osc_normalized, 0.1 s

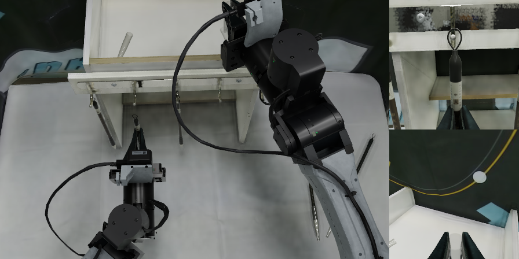R 531 -58 487, 91 41 -8, 41 -91 0, 12. L 405 109 267, 99 3 14, 3 -100 -2, 7. Camera 79 3 1058, 39 0 -92, -1 -100 0

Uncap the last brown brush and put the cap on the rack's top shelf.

[0.001, -0.001, -0.012, -0.006, 0.012, -0.002, 1.00, 0.000, 0.000, 0.000, 0.000, 0.000, 0.000, 1.00]
